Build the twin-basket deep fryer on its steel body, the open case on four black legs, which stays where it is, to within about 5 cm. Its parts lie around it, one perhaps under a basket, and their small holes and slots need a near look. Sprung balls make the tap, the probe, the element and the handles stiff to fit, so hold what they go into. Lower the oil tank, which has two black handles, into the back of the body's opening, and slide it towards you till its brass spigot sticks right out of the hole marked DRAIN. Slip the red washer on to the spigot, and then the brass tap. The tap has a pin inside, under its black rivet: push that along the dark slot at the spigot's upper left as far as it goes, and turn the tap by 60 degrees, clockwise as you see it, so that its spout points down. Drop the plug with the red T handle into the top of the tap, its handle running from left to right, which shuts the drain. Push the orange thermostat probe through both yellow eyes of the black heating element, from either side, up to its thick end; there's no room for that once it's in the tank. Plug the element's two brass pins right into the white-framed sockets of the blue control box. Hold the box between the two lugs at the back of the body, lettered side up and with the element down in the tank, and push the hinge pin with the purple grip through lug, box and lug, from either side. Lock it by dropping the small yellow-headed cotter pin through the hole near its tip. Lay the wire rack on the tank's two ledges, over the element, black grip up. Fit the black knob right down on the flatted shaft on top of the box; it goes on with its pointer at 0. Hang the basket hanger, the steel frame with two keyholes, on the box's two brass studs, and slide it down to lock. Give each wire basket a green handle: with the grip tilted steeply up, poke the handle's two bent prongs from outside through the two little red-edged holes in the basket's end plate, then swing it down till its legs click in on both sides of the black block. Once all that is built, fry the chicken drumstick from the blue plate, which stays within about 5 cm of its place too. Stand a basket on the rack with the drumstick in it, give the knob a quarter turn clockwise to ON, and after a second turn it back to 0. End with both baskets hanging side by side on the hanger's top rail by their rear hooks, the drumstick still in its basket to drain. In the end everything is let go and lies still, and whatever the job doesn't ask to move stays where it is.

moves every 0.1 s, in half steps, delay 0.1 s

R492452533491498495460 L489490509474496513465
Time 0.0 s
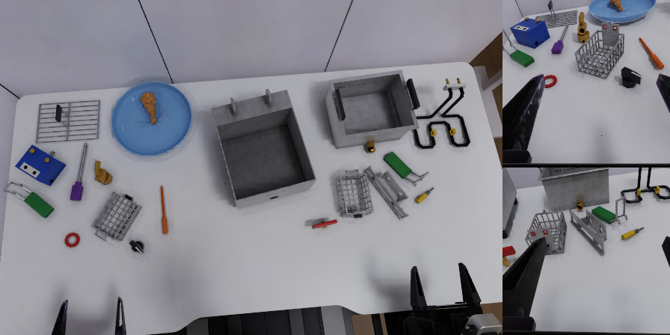C574 R590678250494506600599513505093 L425680236494513599599513505093

R484400567483496488460 L478480515450494526465
R483394607475496487466 L473472527438496529478
R487412637471496486484 L474474533436498528495
R487438670469494488494 L479484542434508526500
R495456693469496488500 L472488547437506524500
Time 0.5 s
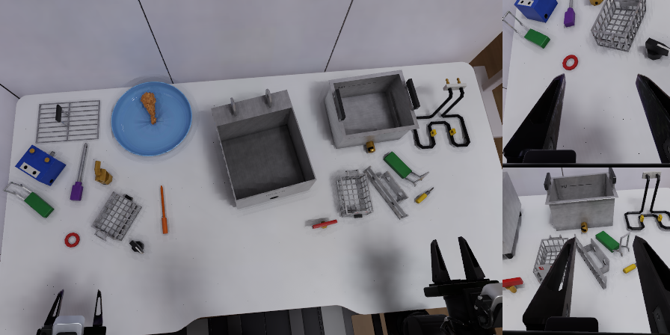C574 R587657267492515599600505508045 L420676242486556582592538490058

R500488712467494490500 L459498551435502522500
R507512722469494492500 L467504556435512520500
R515544727469494492500 L465516558434516516500
R522570730469494492500 L461524558434518514500
R527600721470494494500 L459536557434518510500
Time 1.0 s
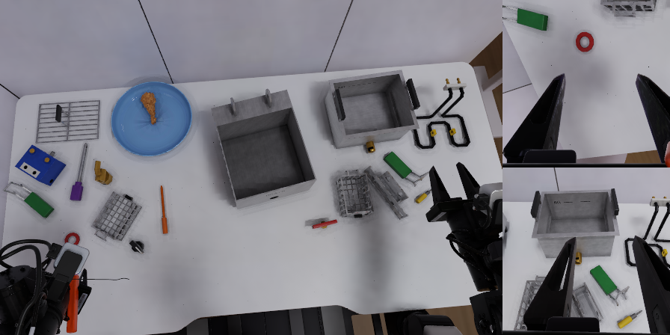C574 R587653300489528595599500511045 L411678254478588542581540458058

R533622712472494497500 L459544555435520506500
R531626675474496497500 L457554551435522502500
R530622637478498497500 L458562549436522500500
R522594585484498500500 L465558538446520497500
R511562544488498501500 L473552527456516495500
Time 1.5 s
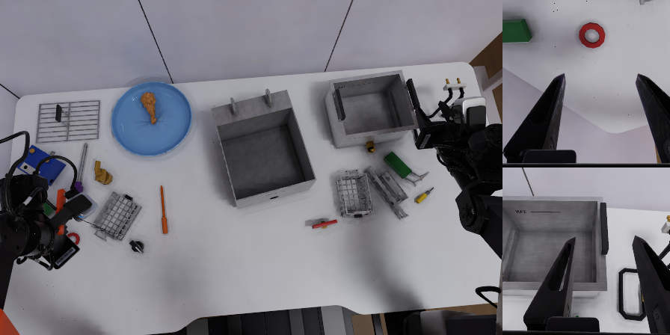C574 R593673332487542590599500515045 L401691265480598495569510428058

R506522521 L480532516474510497500
R501506510 L487520510484506500500
R500502504 L496508503494502501500
hold
hold
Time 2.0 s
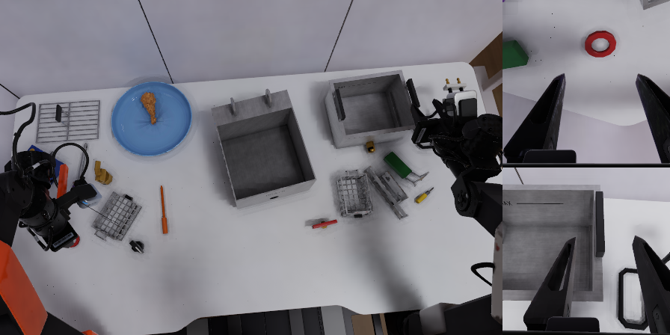C574 R593676335487543589599500515045 L398696267480596482565499424058

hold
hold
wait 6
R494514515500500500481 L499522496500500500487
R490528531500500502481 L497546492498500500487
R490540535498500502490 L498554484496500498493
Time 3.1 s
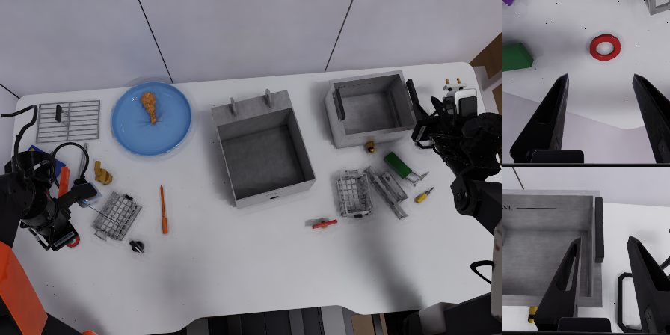C574 R593676338486541590599499515028 L398699267480597485565502424047

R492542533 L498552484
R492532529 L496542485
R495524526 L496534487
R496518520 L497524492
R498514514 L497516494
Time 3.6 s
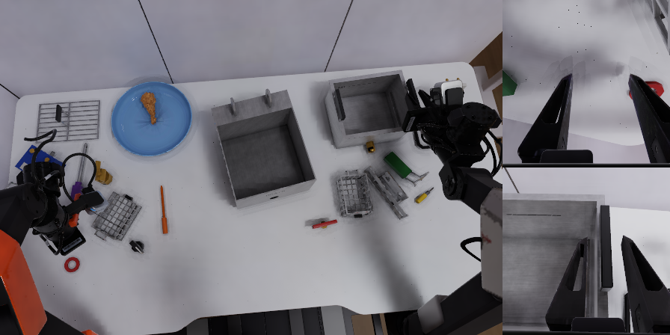C574 R591681344486542590599500516027 L397708265480597484565501424046

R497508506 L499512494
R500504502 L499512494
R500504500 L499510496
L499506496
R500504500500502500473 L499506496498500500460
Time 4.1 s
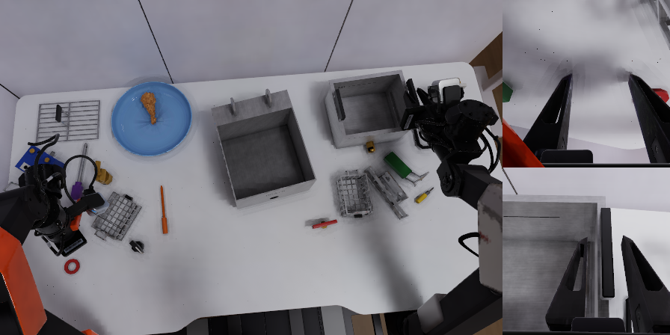C574 R591682345486542590599500516027 L397709265480597484565501424046

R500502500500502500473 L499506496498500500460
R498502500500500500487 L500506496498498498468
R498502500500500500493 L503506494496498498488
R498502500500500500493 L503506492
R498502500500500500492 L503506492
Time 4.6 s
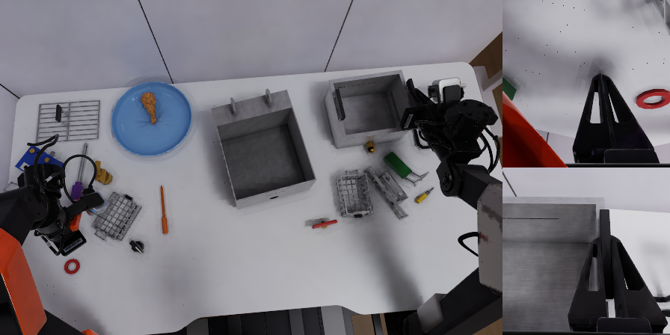C574 R591682345487541590599500515008 L397709266479597485565502424000

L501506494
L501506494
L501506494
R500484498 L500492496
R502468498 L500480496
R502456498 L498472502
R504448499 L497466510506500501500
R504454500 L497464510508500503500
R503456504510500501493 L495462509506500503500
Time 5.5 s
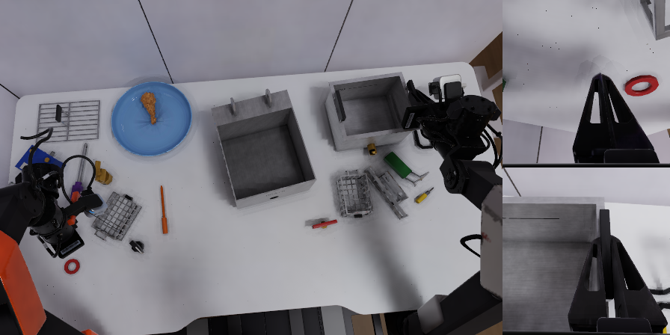C574 R591681344487547587599500515008 L398705264481596481565497424000

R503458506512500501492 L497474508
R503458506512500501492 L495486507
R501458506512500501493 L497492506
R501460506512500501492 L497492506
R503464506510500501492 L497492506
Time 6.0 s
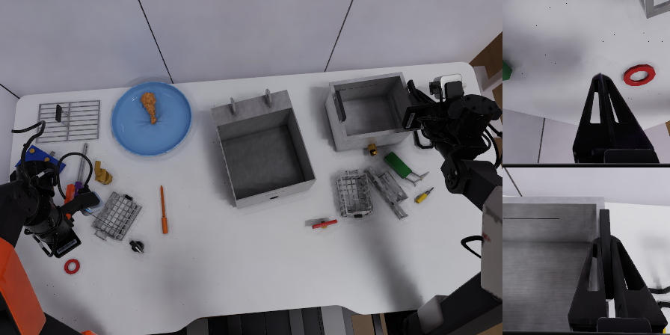C574 R591679344486546588599500515008 L398702264481596481565497424000

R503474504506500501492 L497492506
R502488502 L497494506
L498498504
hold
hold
